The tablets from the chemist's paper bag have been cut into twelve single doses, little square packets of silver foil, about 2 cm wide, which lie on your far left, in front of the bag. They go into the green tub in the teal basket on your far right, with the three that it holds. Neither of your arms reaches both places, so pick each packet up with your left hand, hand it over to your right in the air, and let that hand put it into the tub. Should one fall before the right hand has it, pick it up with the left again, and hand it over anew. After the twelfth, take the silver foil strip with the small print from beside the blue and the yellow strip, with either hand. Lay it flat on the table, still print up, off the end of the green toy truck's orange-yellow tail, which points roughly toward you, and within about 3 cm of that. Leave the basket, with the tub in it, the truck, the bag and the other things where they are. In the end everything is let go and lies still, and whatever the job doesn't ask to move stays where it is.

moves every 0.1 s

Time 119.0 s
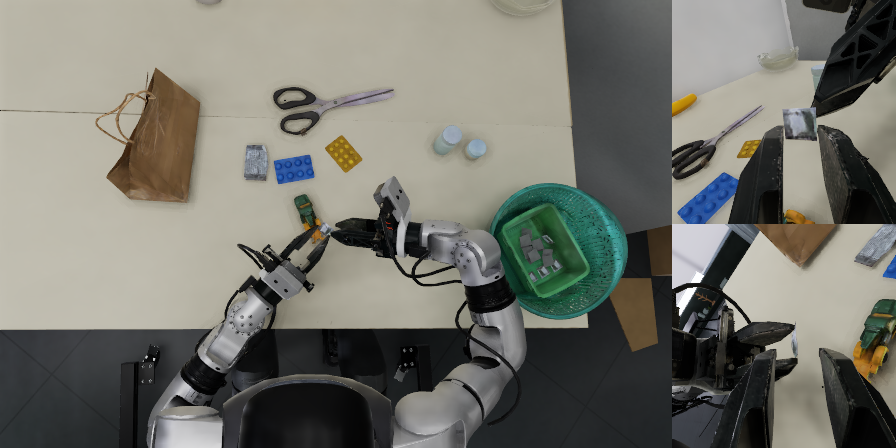C580 R508683279408536514537569562022e568666235 L505683278567496574573523435017e449690206

R491498500 L504494498
R491497499 L502495498
R494495499501499502479 L501496499
R496494499501499502479 L501498499
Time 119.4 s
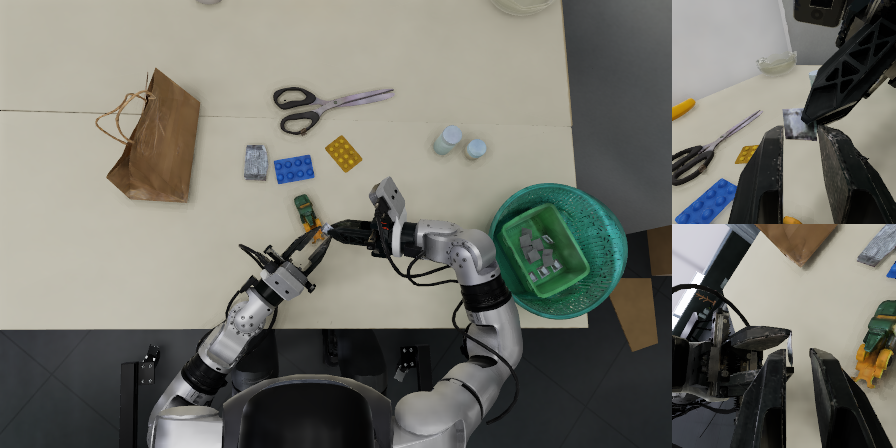C580 R506684279407535514536570562007e567667236 L506682278568494573572523435017e449690206

R497495499501499501490
R498496501
R498496501
R498496501
R499497501
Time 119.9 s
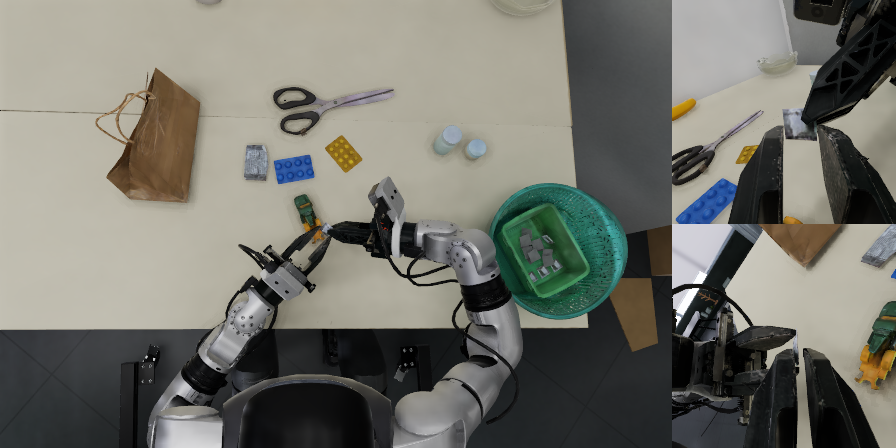C580 R506683279407535513535570562003e567667236 L506682278568494573573523435017e449690206

R499497500
R499497500
R499497500
R499498500
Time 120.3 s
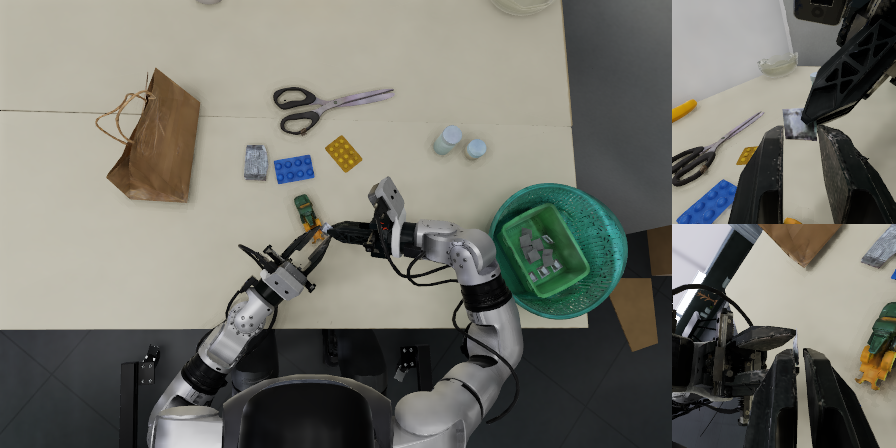C580 R506683279407535514535570562003e567667236 L506682278568493573573523435017e449690206

hold
hold
L500501500500500501514
L500501500500500501512
